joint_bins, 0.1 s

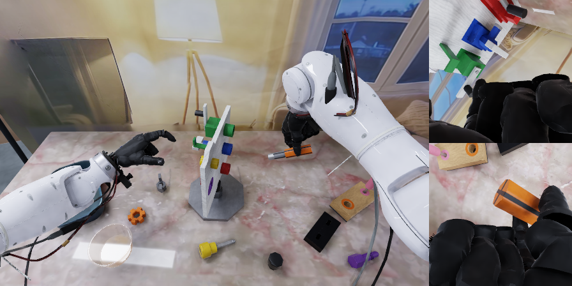R joints -21 -65 35 -57 -48 -2 81, 549 -245 232, -58 13 -81, -70 43 57, 19, tips -10 -133 178, -12 -168 181, -18 -134 104, -4 -136 98, 14 -135 95. L joints 42 -45 -15 -62 -4 -43 21, 537 124 232, -22 -97 5, 97 -21 8, 60, tips -13 113 201, -6 192 190, 1 131 108, 14 131 99, 30 132 94. Camera 91 -13 720, 71 0 -71, 1 -100 0

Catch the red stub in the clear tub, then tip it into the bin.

127 129 126 125 127 128 128 1 128 128 128 128 128 128 128 128 128 128 128 128 128 128 128 130 131 128 125 129 129 130 169 128 128 128 128 128 128 128 128 128 128 128 128 128 128 128
